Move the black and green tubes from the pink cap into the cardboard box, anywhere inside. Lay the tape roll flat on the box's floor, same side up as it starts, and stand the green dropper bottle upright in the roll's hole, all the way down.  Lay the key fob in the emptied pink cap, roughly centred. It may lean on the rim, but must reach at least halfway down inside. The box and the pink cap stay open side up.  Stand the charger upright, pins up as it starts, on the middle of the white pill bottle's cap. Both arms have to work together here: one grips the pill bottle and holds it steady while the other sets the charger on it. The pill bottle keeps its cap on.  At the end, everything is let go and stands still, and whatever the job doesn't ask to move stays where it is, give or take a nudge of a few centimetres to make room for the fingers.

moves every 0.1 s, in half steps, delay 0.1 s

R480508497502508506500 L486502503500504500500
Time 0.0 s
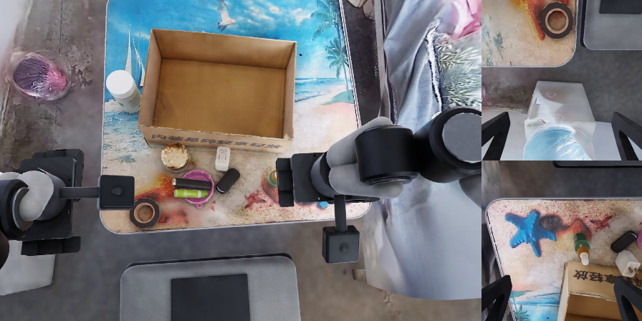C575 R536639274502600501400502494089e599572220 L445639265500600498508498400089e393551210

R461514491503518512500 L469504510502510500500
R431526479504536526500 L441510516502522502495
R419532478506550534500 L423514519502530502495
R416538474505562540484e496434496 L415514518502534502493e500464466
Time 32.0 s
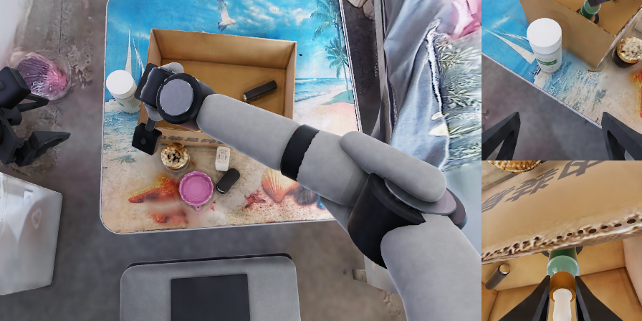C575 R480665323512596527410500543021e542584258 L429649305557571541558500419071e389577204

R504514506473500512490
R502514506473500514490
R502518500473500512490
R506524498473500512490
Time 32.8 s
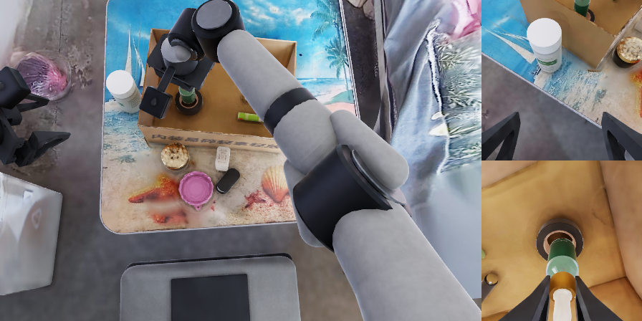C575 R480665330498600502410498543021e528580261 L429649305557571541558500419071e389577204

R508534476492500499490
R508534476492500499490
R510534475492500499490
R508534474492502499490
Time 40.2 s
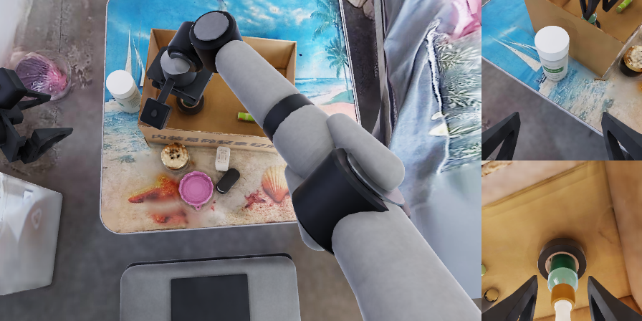C575 R480665326497600500409498542043e533580261 L431653309565556551560502420071e394589204

R527436482512496495500 L538572529542486443500
R537448450517492493500 L546568529542488441500
R558464418525484492507 L548552529535492452500
R571468407533480490507e633458459 L548540529524494466500
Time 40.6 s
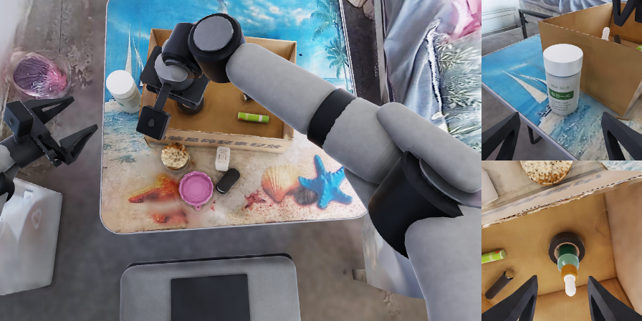C575 R483655315501599511406497533045e551574258 L436668314572513568569499427071e409613206

R571488399535478488509e616464452 L532508524515498483500
R567504400535478488506 L513484521508500495500
R556530420527482492500 L503482510
R544542447522486496500 L500492504
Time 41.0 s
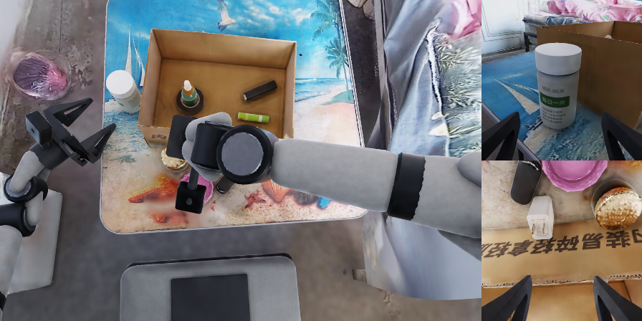C575 R496658292505594533401500515053e568569250 L440670317572503570570498428071e420620212

R525542486516494497500 L502494502
R507542488506494498500 L502496502
R498524498 L502496502
R496506502 L502496502
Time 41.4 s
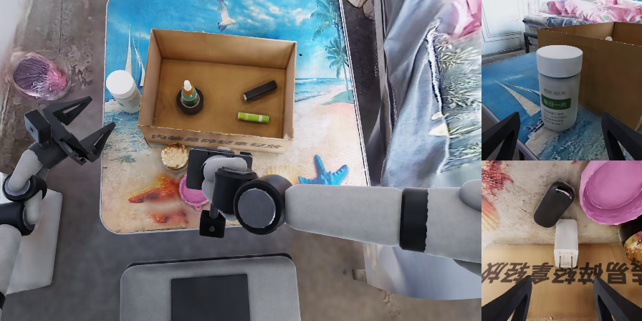C575 R500665291506591540401502511053e571571248 L440670317572503569569499428071e420620212

R496498504
R498498504
hold
hold
hold
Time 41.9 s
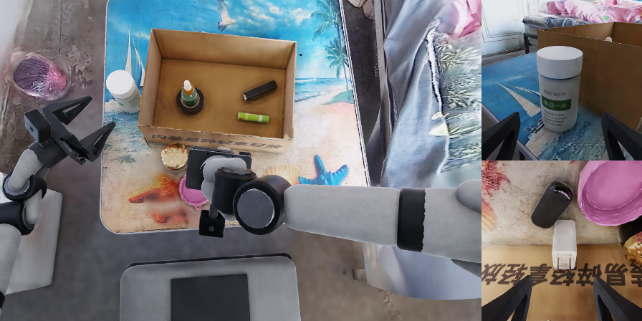C575 R499665291505591540401501511053e571571248 L440669317572503569569499428071e420620212

hold
hold
R500512506 L513498513
R501526512500502502500 L526494528
R501538512 L533492542
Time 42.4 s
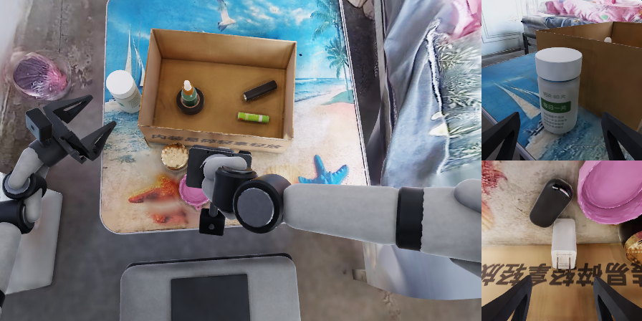C575 R500667292505591541401500512053e570572248 L442668320573503568568501427071e421620214

R497540514 L539498543
R495534514 L536502537
R495530508 L530502532
R496526506 L524502526
